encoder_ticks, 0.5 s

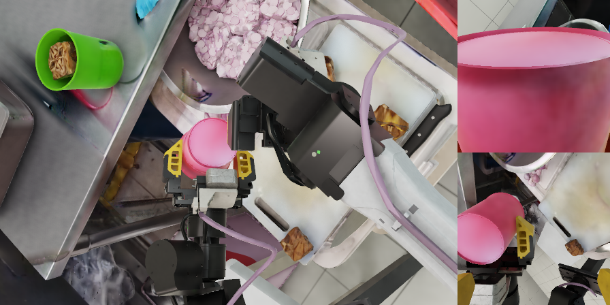R joints 28 99 102 -61 -35 59, 318 46 276, 11 71 -69, -32 -64 -70, 93. L joints 0 56 29 15 15 44, 347 189 230, 95 -25 -20, -32 -69 -65, 79. Camera 212 -288 960, 14 52 -85, -31 -79 -53
2363,3169,3206,1349,1649,2724,93,2050,2685,2377,2222,2221,2553,79

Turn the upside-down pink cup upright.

2376,3186,3219,1396,1632,2867,94,1974,2708,2401,2162,2232,2648,38
